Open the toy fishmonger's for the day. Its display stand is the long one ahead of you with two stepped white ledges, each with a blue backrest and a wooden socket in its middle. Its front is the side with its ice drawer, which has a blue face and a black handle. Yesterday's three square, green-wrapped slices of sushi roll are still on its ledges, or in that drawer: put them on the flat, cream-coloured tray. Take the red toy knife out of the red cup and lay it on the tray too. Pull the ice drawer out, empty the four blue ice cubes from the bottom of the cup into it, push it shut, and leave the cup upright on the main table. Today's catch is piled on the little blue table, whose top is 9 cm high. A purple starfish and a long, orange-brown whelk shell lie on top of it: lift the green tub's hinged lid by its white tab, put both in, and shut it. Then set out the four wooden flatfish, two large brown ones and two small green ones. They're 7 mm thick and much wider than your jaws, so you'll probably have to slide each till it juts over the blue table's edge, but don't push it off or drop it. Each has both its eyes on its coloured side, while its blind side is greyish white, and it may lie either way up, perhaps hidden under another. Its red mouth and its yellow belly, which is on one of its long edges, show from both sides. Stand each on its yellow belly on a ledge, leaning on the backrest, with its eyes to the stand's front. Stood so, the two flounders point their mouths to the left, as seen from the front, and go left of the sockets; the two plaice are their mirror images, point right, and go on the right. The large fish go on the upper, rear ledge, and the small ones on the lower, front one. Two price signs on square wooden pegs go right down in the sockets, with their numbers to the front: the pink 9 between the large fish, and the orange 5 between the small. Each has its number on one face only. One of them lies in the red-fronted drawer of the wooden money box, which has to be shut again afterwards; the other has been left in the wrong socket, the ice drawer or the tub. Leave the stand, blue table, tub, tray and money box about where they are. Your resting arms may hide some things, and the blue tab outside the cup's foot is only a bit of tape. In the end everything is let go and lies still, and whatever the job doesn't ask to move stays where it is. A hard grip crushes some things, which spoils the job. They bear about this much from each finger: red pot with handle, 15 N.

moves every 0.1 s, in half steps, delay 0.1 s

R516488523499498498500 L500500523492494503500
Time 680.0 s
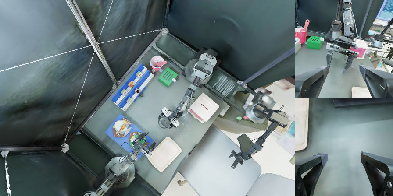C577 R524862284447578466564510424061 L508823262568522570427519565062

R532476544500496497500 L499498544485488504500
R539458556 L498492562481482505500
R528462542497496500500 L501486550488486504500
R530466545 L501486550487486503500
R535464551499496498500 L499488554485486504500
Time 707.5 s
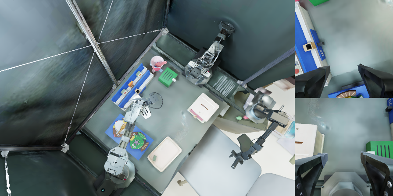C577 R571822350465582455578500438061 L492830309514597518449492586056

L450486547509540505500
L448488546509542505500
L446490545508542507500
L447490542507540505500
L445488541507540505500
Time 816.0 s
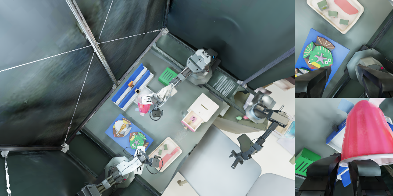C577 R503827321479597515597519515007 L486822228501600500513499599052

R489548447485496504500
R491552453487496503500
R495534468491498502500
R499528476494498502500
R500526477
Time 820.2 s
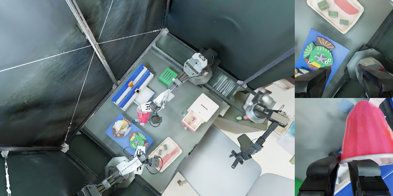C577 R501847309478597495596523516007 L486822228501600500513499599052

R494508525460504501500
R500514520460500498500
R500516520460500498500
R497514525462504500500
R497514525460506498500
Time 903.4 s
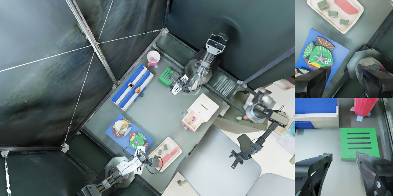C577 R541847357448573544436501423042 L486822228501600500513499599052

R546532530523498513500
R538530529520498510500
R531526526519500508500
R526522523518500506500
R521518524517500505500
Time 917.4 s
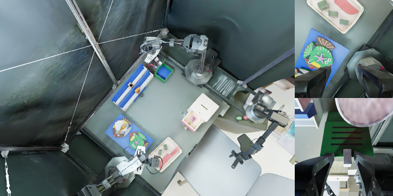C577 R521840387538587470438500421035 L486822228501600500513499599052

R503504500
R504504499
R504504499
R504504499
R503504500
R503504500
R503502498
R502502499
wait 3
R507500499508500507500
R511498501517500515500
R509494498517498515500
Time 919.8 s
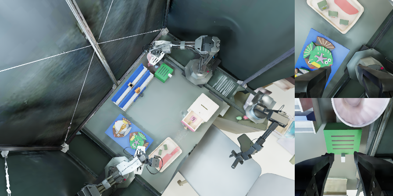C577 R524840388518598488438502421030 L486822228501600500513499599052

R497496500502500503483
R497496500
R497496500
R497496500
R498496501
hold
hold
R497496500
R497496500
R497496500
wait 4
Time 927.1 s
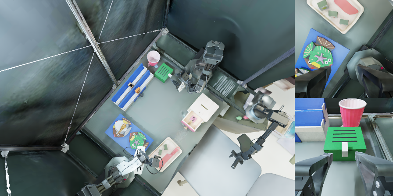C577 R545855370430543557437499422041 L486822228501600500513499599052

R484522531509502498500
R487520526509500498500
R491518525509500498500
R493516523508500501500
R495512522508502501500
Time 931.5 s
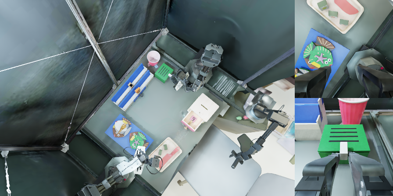C577 R541860373431547555437500422014 L486822228501600500513499599052

R500464497475504474490
R499462496476502476490
R499460496475502474490
R496458498475502474490
R493458498476504476490
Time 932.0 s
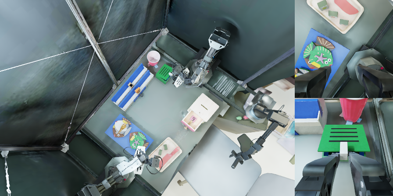C577 R542853372443568545438499422014 L486822228501600500513499599052

R490460500477504475490
R489460499477502475490
R486460501477502475490
R486462501477502475490
R485470504478504472490
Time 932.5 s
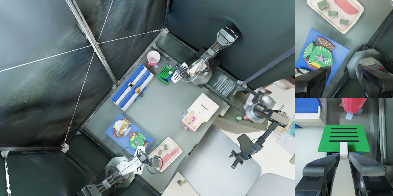C577 R542845372459586531438498422014 L486822228501600500513499599052

R484474505476504470490
R480476510478504469490
R476476514476504470490
R472478519476502470490
R469480522476502470490
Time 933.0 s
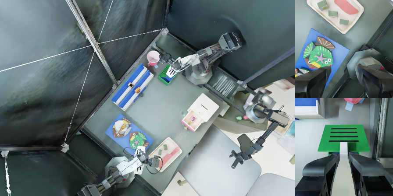C577 R540839375482598513438499422014 L486822228501600500513499599052

R467480523476502470490
R469482525475502469490
R467484526475502469490
R465488527475502469490
R465490527475502471490
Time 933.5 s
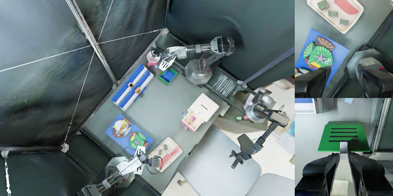C577 R534836379506600495438500421014 L486822228501600500513499599052

R465492527474502470490
R475494520482502481490
R477494516484500482490
R478496515484498482490
R478496517484500482490
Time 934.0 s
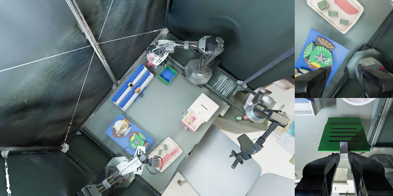C577 R530835383524595481438500421014 L486822228501600500513499599052

R483498514489502489490
R484498512490500490490
R484498512489500489490
R483498514487500487490
R484498515486500486490
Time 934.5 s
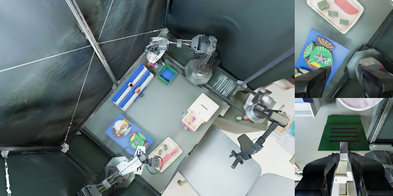C577 R527835385532591474438500421014 L486822228501600500513499599052

R486498514489500489490
R490498510492500493490
R494496505
R497498505
R495498504
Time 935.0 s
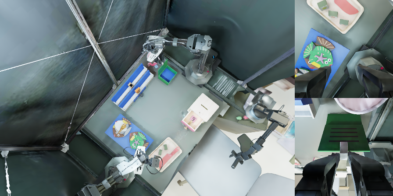C577 R526835387539587469438500421014 L486822228501600500513499599052

R495498504
R495498507
R495496504
R495498504
R497498505
R497498505
R495498504
R495498504
R495496504
R495498504
R495498504
R495498504
R497498505
R497498505
R495498504
R495498504
R495498504
R495498504
R495498504
R495496504
R497498502
R497498502
R497498502
R493500498
R492504493499502498490
R491504489498502497490
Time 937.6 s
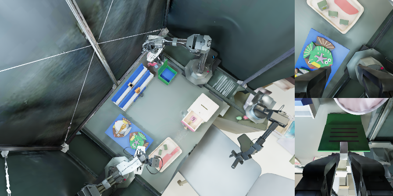C577 R525835387539586469438500421014 L486822228501600500513499599052

R493504488
R492504483496502498490
R492506483496502495490
R493506485
R496508485
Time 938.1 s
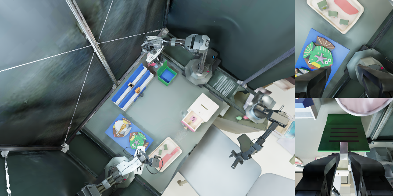C577 R524837386541585467437500423014 L486822228501600500513499599052

R499512488498500497490
R500512490
R500500500500500500490
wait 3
R500502500500500500527
R500500500500500500527
R500502497500500500520
hold
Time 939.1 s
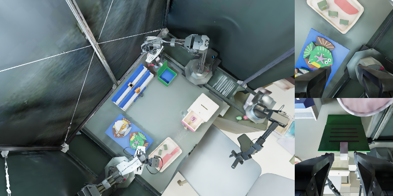C577 R524837385541585466437500423036 L486822228501600500513499599052

hold
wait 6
R502474499 L502500470
R500448497 L503498442
R496426498501500504500 L504500418498504501500
R493440501501500507500 L501502440
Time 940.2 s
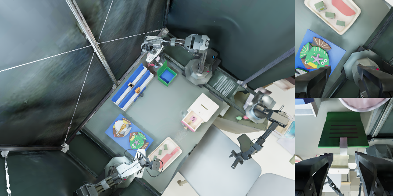C577 R524833385542584466437501423039 L487821222501600501512499599052

R487460480500494513500 L499502440
R481476459501490517500 L498502433
R477478445503486523500 L500504416
R480482462502490519500 L498504443
R480490455500488520506 L499504476
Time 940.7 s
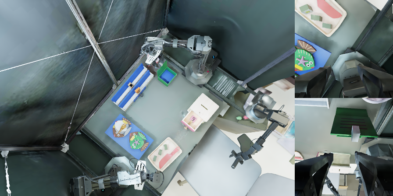C577 R522827378537588469442496419039 L488821206501600500513500599052

R477498442502486522506 L498502497
R477502432501484524500 L497502500
R478504423503482526505
R475504423502482529500
R476504430503482526500
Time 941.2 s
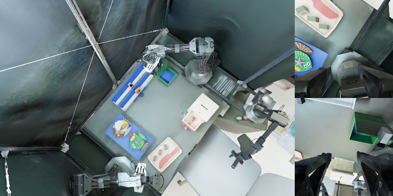C577 R517828365526593474453488413047 L487821205501600500514500599052

R476502437503484523500 L498502501
R474500447503486523500
R471496447501488524500
R469494445501486524500
R466496435500484526507
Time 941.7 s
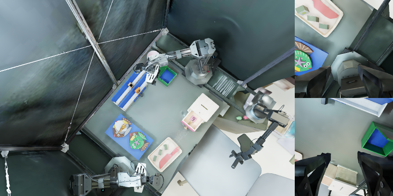C577 R513829351514597478466484407049 L487821205501600500514500599052

R463500427501482527507
R463504424501482527500
R464502422502482529500
R462500420502482529500
R462498423502482529500
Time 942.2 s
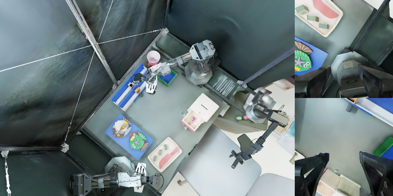C577 R507831335499598480482480404055 L487821205500600500514500599052

R465498420499482528505
R462496420501482530505
R464496422499482528500
R464494419501482530500
R463494417499480531500
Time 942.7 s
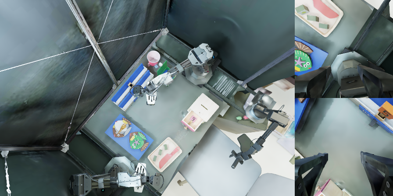C577 R502832319483597480500480402060 L487821205500600500514500599052

R464490422499482531500
R462490420499482531500
R463490417499480531500
R462492420499482528500
R464488419501482530500
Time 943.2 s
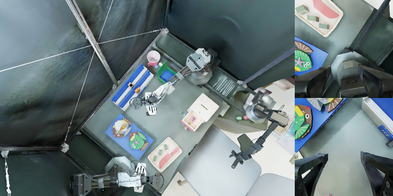C577 R496833302468592477518482403060 L487821205500600500514500599052

R464486416499480531500
R467488419498482530500
R467486416499480531500
R464484416499480531500
R467484419499482531500
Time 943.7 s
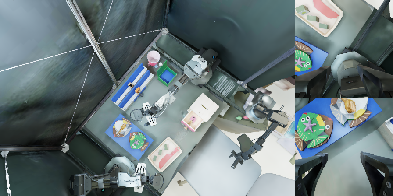C577 R491835285455585473534489407060 L487821205500600500514500599052

R471482424498482530500
R474480434497484525500
R475478446497486522500
R477476455498488520500
R482476461498490517500
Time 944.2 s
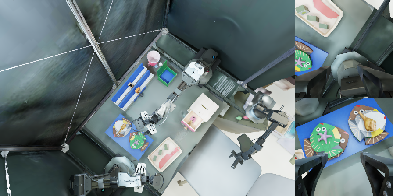C577 R486835272445577468546496411060 L487821205500600500514500599052

R484478467497492515500
R489476473497494512500
R492482483498496507500
R494488492
R495490497500500503500
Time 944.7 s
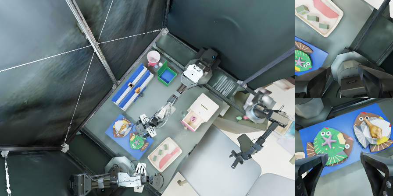C577 R485836268443575467549499413060 L487821205500600500514500599052

R493492501
R494492499
R493486498
R494486499
R494488499
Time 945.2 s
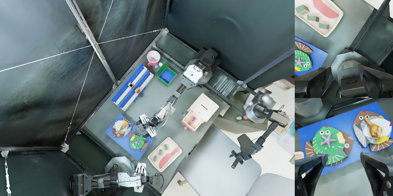C577 R485837268443575467549499413060 L487821205500600500514500599052

R494488499
R494488499
R494488499
R494488499
R494490499
R494488499
R497492500
R497492500
R497490500
R497492500
R497490500
R497490500
R498490501
R500494500
R498494501
R497492500
R498494501
R498494501
R500490500
R498494501
R497492500
R498494501
R495490471
R491488441
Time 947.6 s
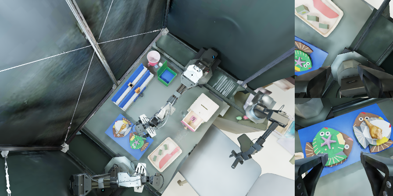C577 R484836267442575467549500413060 L487821205500600500514500599052

R495488442
R499498440497498500500
R493502437
R492500458
R493510465
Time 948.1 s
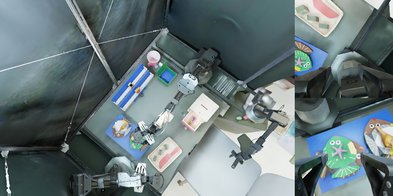C577 R482837256442575467549499413060 L487821205500600500514500599052

R489514470
R491512476
R490512485
R489508486
R487512490
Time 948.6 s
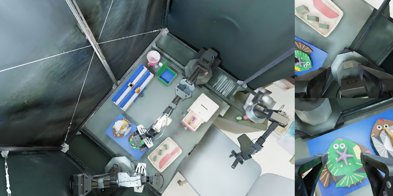C577 R480841252443575467548499413060 L487821205500600500514500599052

R485508494
R485504497497500502500
R490502500
R493500501498500501500
R495508507
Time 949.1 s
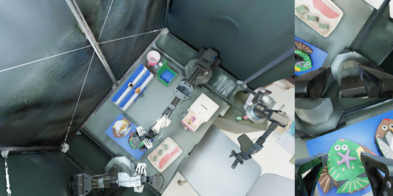C577 R479845250443574466550498413060 L487821205500600500514500599052

R498510507
R496508508
R495498507
R494494505
R494492505
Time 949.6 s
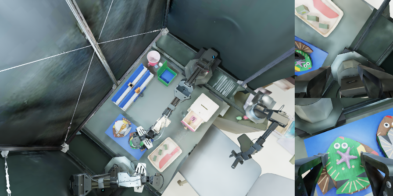C577 R479847250443575466550499413060 L487821205500600500514500599052

R494492505
R494490505
R495490504
R495492504
R494490505
R497490502
R494492505
R495490504
R494492505
R494490505
R495492504
R494490505
R495492504
R494492505
R494492505
R494492505
R494492505
R494492505
R495492504
R494490505
R495490504
R494492505
R495492504
R494492505
R494492505
R495490504
R494490505
R489484509
R481474512
R485482510
R489490506
R497498500
hold
